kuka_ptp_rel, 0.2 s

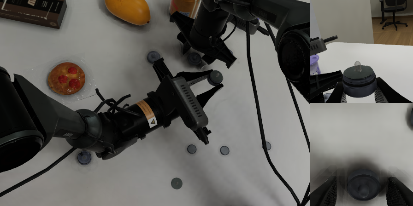R joints 16 132 -90 -1 52 62, 413 -176 15, 0 1 -100, -68 -73 0, 44. L joints -59 136 -63 1 -65 5, 295 -177 122, 52 -85 -6, -85 -52 -7, 25. Camera 3 -6 708, 39 -10 -92, -1 -99 10

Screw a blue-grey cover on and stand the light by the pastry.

R: PTP_REL {A1 0.04, A2 -0.02, A3 0.04, A4 -0.01, A5 -0.06, A6 -0.32}
R: GRIP(16.5)
L: GRIP(5.4)
